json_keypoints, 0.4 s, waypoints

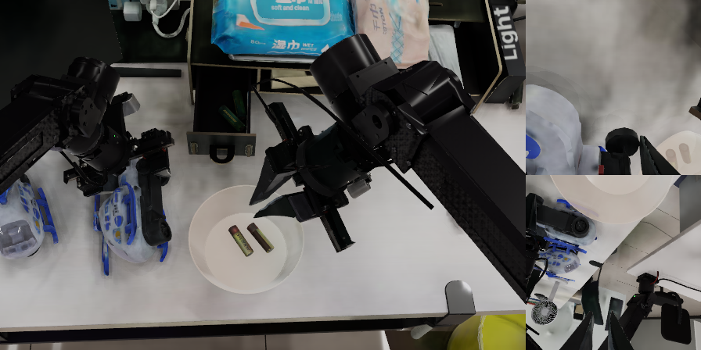R 268 -41 231, -10 62 -78, -90 -39 -19, 10. L 405 116 31, 4 -40 -91, 11 -91 40, 67. Camera -5 -2 849, 45 -6 -89, -4 -100 5
{"right": {"points": [280.3, -115.4, 324.0, 281.9, -35.0, 233.6, 254.7, -46.8, 227.8]}, "left": {"points": [400.4, 164.3, 140.7, 409.5, 76.8, 48.4, 400.2, 155.4, 13.5]}}

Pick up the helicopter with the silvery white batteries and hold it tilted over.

{"right": {"points": [272.9, -123.4, 318.9, 300.9, -31.3, 238.6, 234.7, -54.0, 221.8]}, "left": {"points": [399.3, 165.8, 155.0, 406.4, 96.0, 55.0, 401.4, 137.5, 36.2]}}
